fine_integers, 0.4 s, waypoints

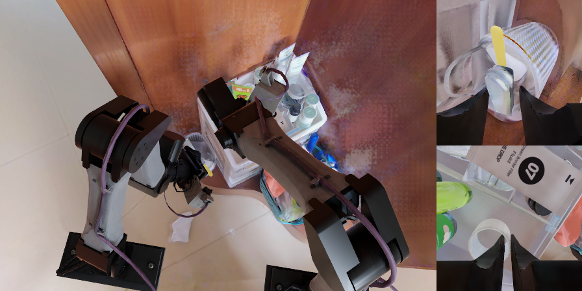R 326 -31 292, 51 -25 -82, -42 -91 2, 7. L 295 108 104, 34 -50 -80, -62 52 -59, 35. Camera 49 0 1028, 31 5 -95, 16 -99 0
32646,-3058,29153,28048,-6057,8688,669,29454,10762,10394,-11380,26390,-9418,3519

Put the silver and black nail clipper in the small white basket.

32847,-3384,27235,27517,-6223,9022,0,29860,10798,10499,-11370,26267,-9349,3533
